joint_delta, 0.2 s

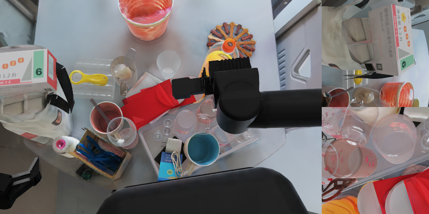R joints -53 -40 92 -119 34 87 89, 330 -178 124, -8 -13 -99, 99 -9 -7, 60. L joints 61 13 43 -158 29 46 -24, 250 337 258, 77 -20 -60, -25 -97 0, 107. Camera 159 20 898, 23 -3 -97, -14 -99 0

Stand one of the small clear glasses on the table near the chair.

R512500494506499494491473
